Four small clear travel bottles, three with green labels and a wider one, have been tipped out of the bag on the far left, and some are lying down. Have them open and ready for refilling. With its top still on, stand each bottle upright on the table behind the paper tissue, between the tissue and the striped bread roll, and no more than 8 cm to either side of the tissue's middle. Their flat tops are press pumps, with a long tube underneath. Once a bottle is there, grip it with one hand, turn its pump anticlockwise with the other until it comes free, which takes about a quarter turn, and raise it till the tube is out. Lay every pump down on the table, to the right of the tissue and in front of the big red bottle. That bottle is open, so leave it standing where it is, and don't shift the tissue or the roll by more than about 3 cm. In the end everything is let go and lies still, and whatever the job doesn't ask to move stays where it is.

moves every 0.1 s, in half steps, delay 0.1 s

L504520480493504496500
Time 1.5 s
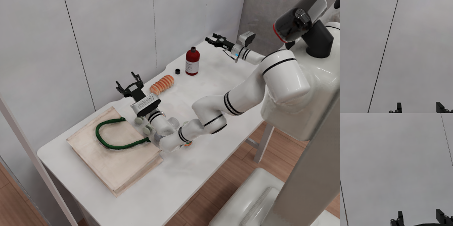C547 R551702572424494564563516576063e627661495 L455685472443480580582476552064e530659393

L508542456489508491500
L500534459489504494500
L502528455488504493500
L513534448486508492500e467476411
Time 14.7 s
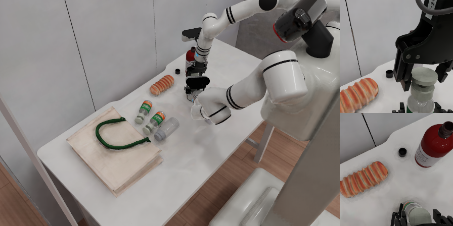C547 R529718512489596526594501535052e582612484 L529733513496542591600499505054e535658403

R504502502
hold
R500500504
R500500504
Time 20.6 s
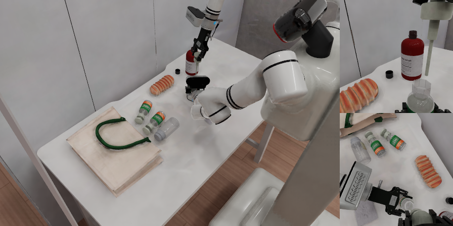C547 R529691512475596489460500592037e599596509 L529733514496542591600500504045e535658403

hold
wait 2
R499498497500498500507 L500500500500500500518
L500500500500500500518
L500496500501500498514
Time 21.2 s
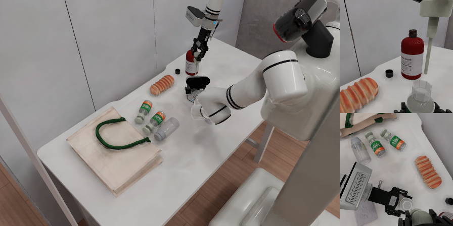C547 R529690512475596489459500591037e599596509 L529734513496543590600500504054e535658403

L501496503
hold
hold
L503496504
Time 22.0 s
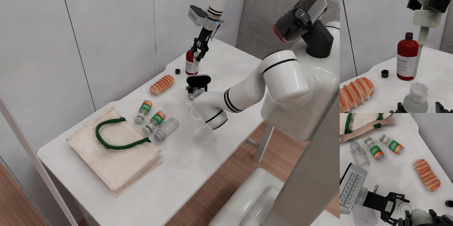C547 R529690512470595488461499592037e602594512 L532731511500544590600495503062e531658398

R510500528499510511500 L475490450488492484500
R512502527499512513500 L475500454487490482500
R512504525498514520500 L484496450484488471500e497500448
R525514534498518520500 L471490450482486470500
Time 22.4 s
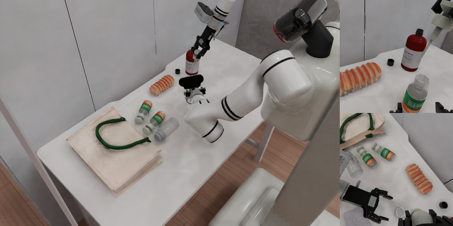C547 R530690516456589490470496595037e612592518 L529728500503553585597477510062e526657383

R522518535497520521500 L473496449482486470500
R523524524497518521500 L475496454482484470500
R526530523496520520500 L469490460481482471500
R527532517496518520500 L470492463482482474500
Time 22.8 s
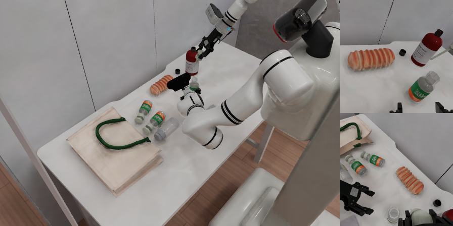C547 R533693521444583494481494598037e620592522 L524726492507560579588459523062e524656377

R525534516496518520500 L468492466484480475500
R526536510496518520500 L467492468484480475500
R525538505496520520500 L469490469484480475500
R527542497494520519500 L470488472484478475500
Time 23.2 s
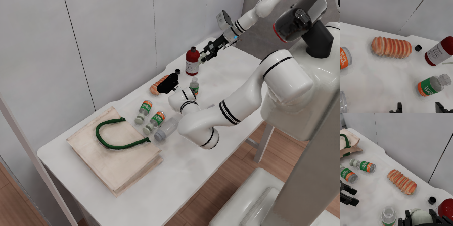C547 R538701525430572501496495600037e625597525 L518724484509569572572445544062e520652374

R525540496497520519500 L472488473484478475500
R529542498498522517500 L473488474486478476500
R529542493498522517500 L472490473486476476500
R528540490498524515500 L473492471486476476500
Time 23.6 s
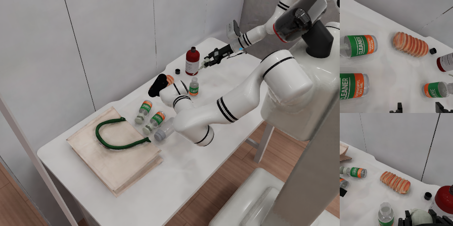C547 R542707525422561511511496599037e626608526 L513722478511575565551439561062e517649374

R532544488499524513500 L474490472486476476500
R527538485499524513500 L476490473486476476500
R528538483500526512500 L478490474485476478500
R524536481500526512500 L478492474485474478500
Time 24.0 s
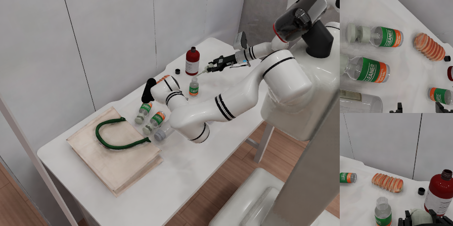C547 R547714524419552526528496596037e627624524 L508721472514580559527440575062e514645374

R521538478500524512500 L478492474487474479500
R520540477501524510500 L478494474487474479500
R517540473500524512500 L479496472487472479500
R511540472500522512500 L480496473486472481500
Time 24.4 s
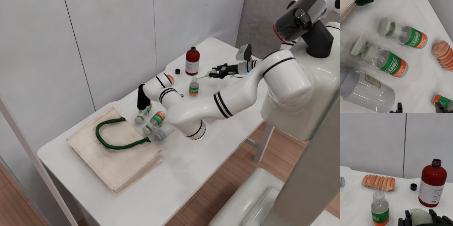C547 R551721521420545541545497589037e628640516 L504720466517583553502446584062e511642374

R506538476499518511500 L480498473484472480500
R507532479498512508500 L480498475486472481500
R511528483500508504500 L480498475486472481500
R512524486 L483500472486472481500
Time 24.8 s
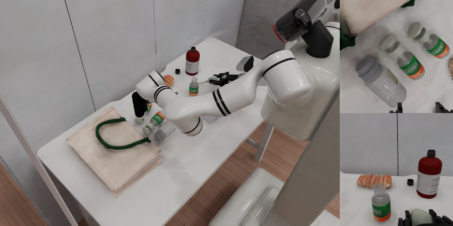C547 R552727518423539550554500584037e629652507 L501721460519586547476458587062e510639375

R514524487 L482498474485472482500
R516526488 L485500473485472482500e489480508
R515526490 L484500475485472482500
R513528489 L483500472485472482500
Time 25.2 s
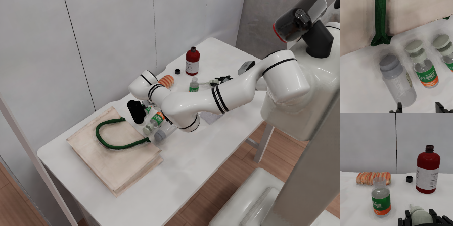C547 R553730517423538551555500583037e629656503 L499722455522588542455471585062e508637377

R510528490 L487502474485472485500
R508518493 L492500486491484491500
R507516492 L493500487493488492500
R507516495 L493500487491484491500
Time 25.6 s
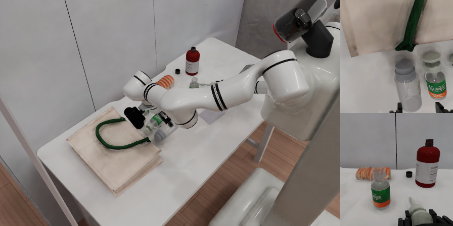C547 R555735516423538551555500583037e630658500 L496722449525590536437486576062e507635378

R507518492 L493500487491484491500
R506514494 L496500491494488494500
R506514494 L496500491494488494500
R507518495 L495500488494488494500
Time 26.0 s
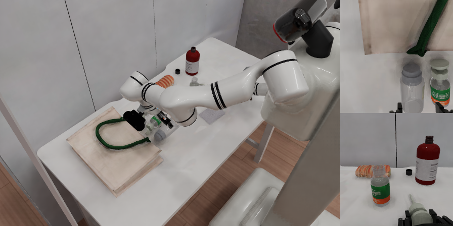C547 R556737515423538551556500583037e630660498 L495723446526590534429494570062e507634380

R508520493 L493500487494488494500
R506516494 L495500493496492495500
R504510493 L496498498
R506510494e512502500 L498498504
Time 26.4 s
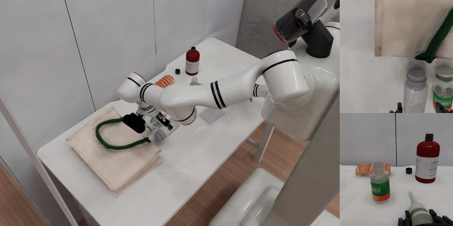C547 R556739515423537552556500583037e631661496 L494723444527591532424500565062e506634380

R506508494e512502500
R506510494
R505508496
R505508496
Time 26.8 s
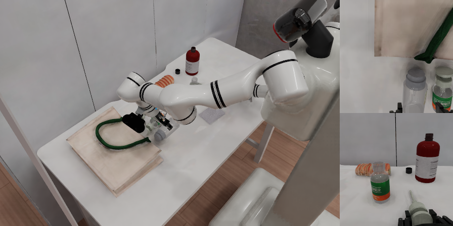C547 R556739515423538552556500583037e632661495 L494723444527591532424500565062e506634380

R505508496
R505508496
R505508496
R502506496
R502504496
R502504496
R502504496
R502504496
R501504498
R501504498
R502504496
R502504496
R502504496
R502504496
R502504496498500499514 L509518512
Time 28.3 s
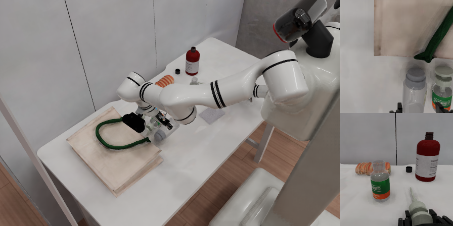C547 R556739515423538551556500583037e632661495 L494723444527591532424500565062e506634381

R501504498498500499513 L516534525500504500500
R502500501500500500509 L520540527
R501496503 L515536522
R500496504 L513530514
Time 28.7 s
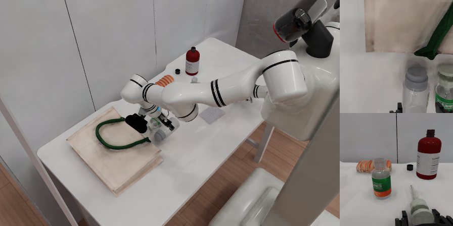C547 R556741514423539550555500584049e632661495 L496729448528591532425500566062e508637386

R500496504 L510524510
R500496504 L507520508
R501496503 L505516507
R501496503 L505514507
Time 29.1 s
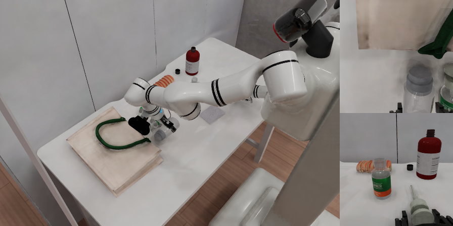C547 R556741514423539550555500584049e632661495 L498734450528591532425500566062e509639389

R501496503 L503510504
R500496504 L504510502
R500496504e512502500 L503512504
R501496503e513502501 L504512505
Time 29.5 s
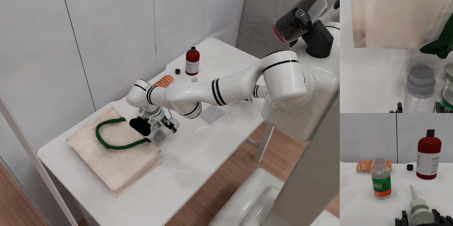C547 R556740514423539550555500583049e632661495 L499736450528591532425500566062e510640391

R505498503 L503506504
R504498505
R502496505
R500498504
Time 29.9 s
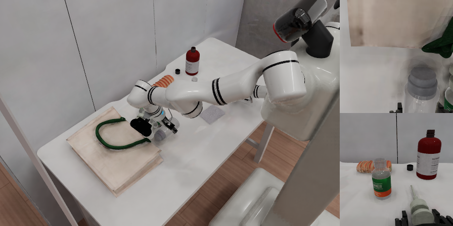C547 R557740514423539550555500584049e633662495 L499737451528591532425500566062e511640392

R500498504
R501496503
R501496503
R501496503
R500496504
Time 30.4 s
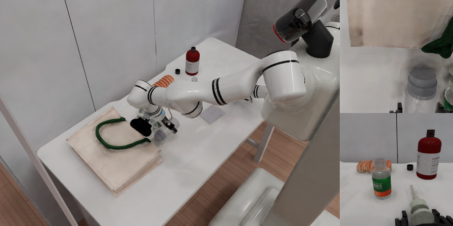C547 R557740514423539550555500584049e633662495 L499737451528591532425500566062e511640392

R500496504
R500496504
R500496504
R500496504
R500498504502500501509 L500500500500502500460
R501498503500500500509 L500500500500502500460
R502500501500500500506 L502500501500500500460
L502500501501500498460
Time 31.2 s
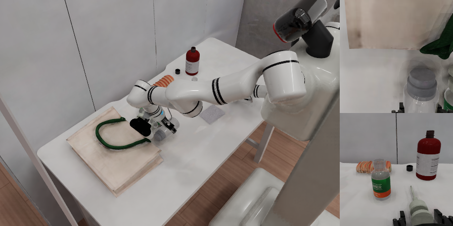C547 R557740514423539551555500584057e634662495 L499738451528591531426500567055e511640393

L500500500501500498460
hold
hold
L504482500506506506490
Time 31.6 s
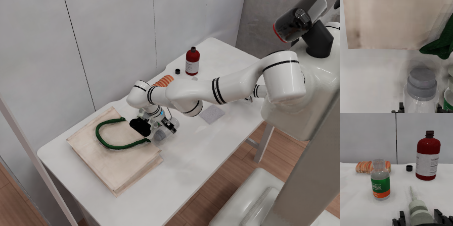C547 R557740514423539551555500583057e634662496 L499738451528591532426500567055e511640393

L506466501512514511490
L504468493515522518490
L505474491516524520490
L513480501516526520490
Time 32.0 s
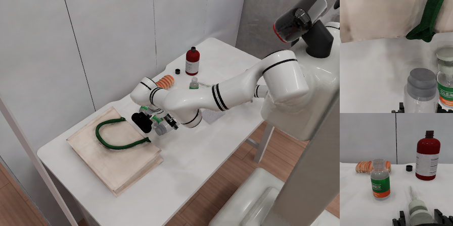C547 R557740515423539551555500583057e634662495 L502731453525589537436486575055e510640382

L512488502518526521490
L516492509518526521490
L516494509518524521490
L517496514517524523490
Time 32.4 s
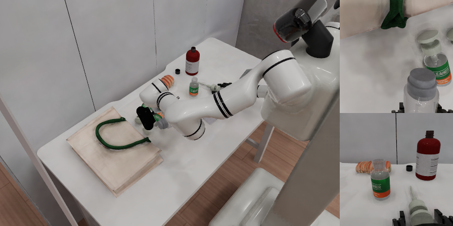C547 R557740514423539551555500583057e634662495 L506728456519587545456467583055e511642373

L516500516517524523490
L517500519517524523490
L521502521517522523490
L521502523517524523490
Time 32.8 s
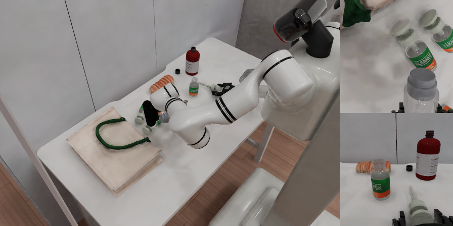C547 R557740514423539551555500583057e634662496 L509728460513584553479450584055e514644368

L520502525517524523490
R501478503491494500500e521478541 L521500528518522526490
R503454506481488501500e528450577 L524500527518522526490
R508442532477486501500 L524500527516524525490e510510494
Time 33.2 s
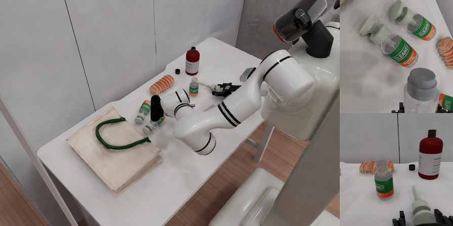C547 R556738512421542546552505585057e636658500 L513728466508578562504438578055e518647365

R507442545472484501500 L524500527515522527490e509508496
R501450544469486499500 L522496530517522528490
R499456543469488494500 L525496530517522528490
R493460533468490492500 L527498529515522527490
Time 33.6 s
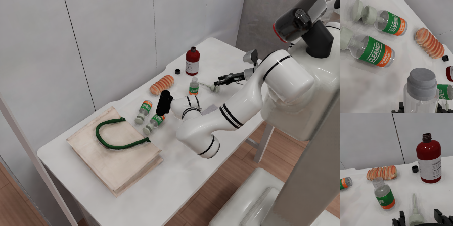C547 R557729517418550527545527585057e639641518 L517727472504572569530433568055e520650365

R488460530468492492500 L531498531515522527490
R482464524468494487500 L530496533514522528490
R482468524471498482500 L531498531514520528490
R477468521474502477500 L534498530514520528490
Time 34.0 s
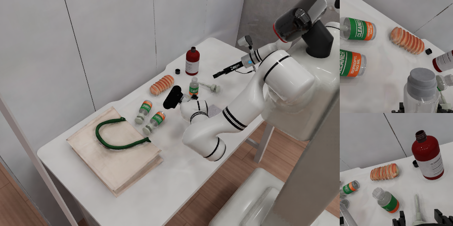C547 R556724521421560511544544578057e639625525 L522727477502566575552435556055e524653365

R479470518476506473500 L532498529514520528490
R473464508479508472500 L531496531513520530490
R472464501481508471500 L531498531513518530490
R467464489482510470500 L535498531513518530490
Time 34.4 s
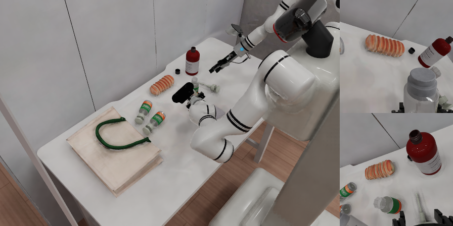C547 R552718522436577500559549564057e631609527 L528726485499558582576447538055e531659367

R467464482482510470500 L535500531511518529490
R464464473485510469500 L534500533510518531490
R468468471488512468500 L535500535510518531490
R470470463491512467500 L535502535510516531490
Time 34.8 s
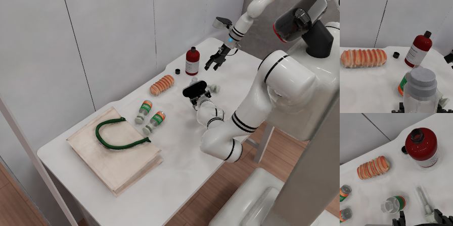C547 R548713520456590495576541551057e617598522 L535726491498551586591465523055e538663370

R470470456491514467500 L533504536509514533490
R476476448495516468500 L528514532508514532490
R481480444497516469500 L527520531508514532490
R486488458499506481500 L515512518505506519490
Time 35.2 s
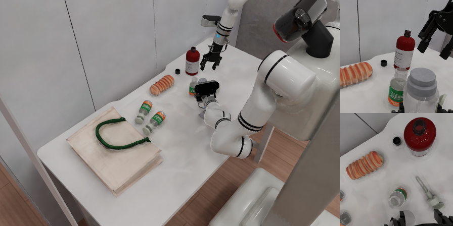C547 R544708513477597494590523537057e602593511 L540729497496545589599488511055e547667375

R491494463502508485500 L512508511504504509490
R502498467503514481500 L503516504501502510490
R493496459503510486500 L501520503500502509490
R498498471501506489500 L506508506502502505490
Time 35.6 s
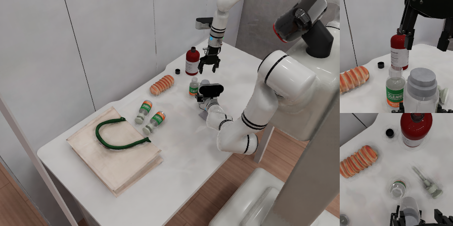C547 R542707506489599497595511528057e593594503 L542733499494543590600498507055e551669379

R499500477500504491500
R499500481502506492500
R500502479502504492500
R502502480502504492500
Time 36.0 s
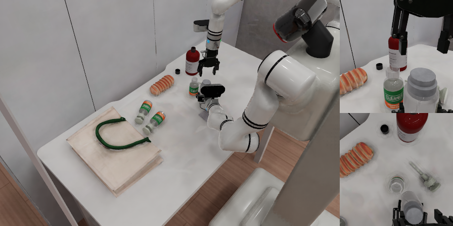C547 R542707502495600498597505523057e589595497 L542733500494542590600500506055e553669380

R501502482502504492500
R501500482501504494500
R500500488
R501498494
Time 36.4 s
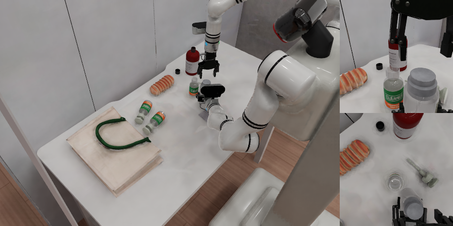C547 R542707499499600500598501520057e587597494 L542733500494542590600500506055e553669380

hold
hold
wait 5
R497516496 L498502499500500500514
R495532493 L498500499500500500508
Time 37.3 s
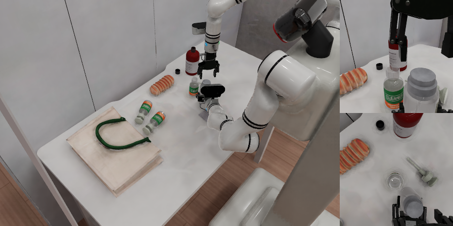C547 R542707499500600500598500520057e587598493 L542733500494542591600500507055e553669380

R499528493 L500500500500500500507
R503526495 L503492504
R500526500 L503492504
R501528498 L503492504
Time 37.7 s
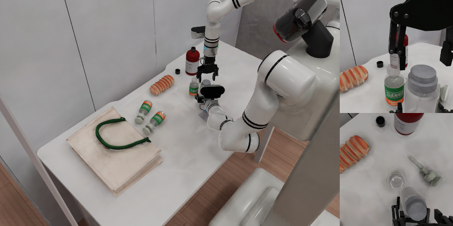C547 R541711498500600500598500520057e586601492 L542734499494543590600500507062e553669380

R501524498 L503492504
R500518500 L503492504
R500516500 L502492505
R500516500 L502492505
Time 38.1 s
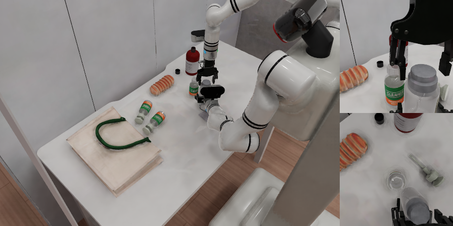C547 R542715497500600499598500520057e585604492 L542734499494543590600500507062e553669380

R503518499 L503494504
R502518501 L503494504
R500512500 L503494504
R500506500 L501494503
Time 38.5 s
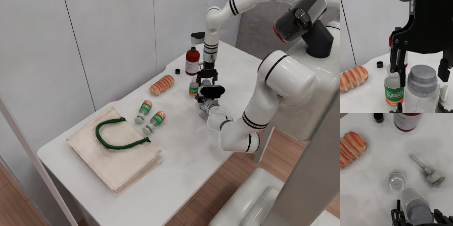C547 R542718497500600500598500520057e585607492 L542734499494543590600500507062e553669380

R500504500 L501494503
R500504500 L503494504
L503494504
L503494504
L501494503
L501496503
L501496503
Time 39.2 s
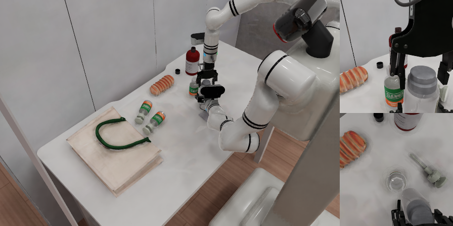C547 R542719497500600500598500520057e585608492 L542734499494543590600500507062e553669380

L501496503
L503494504
L503494504
L501496503
L501496503
L501496503
R501500503500500500494 L503496504500502500494
R500500504500500500494 L503496504500502500494
R499500502500500500487 L502496501502500501487
R500500500500500500487 L502498501503500499487
R503500499501500498487 L502498501501500498487
